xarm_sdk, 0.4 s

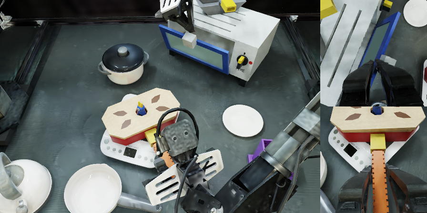R -149 6 54, 75 39 -53, 46 -89 -1, 21. L 161 -65 156, -8 -52 -85, -99 16 0, 1. Camera -425 2 559, 63 2 -77, 1 -100 -2
right.set_servo_cartesian([-149.4, 6.2, 54.0, -179.3, -58.2, 26.6])
right.set_gripper_position(279)
left.set_servo_cartesian([160.5, -65.5, 156.0, -179.9, -31.6, -99.1])
left.set_gripper_position(18)

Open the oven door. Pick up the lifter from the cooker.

right.set_servo_cartesian([-149.2, 4.9, 51.0, -180.2, -58.6, 27.3])
right.set_gripper_position(0)
left.set_servo_cartesian([116.7, -39.4, 108.4, -180.1, -26.0, -99.8])
left.set_gripper_position(25)
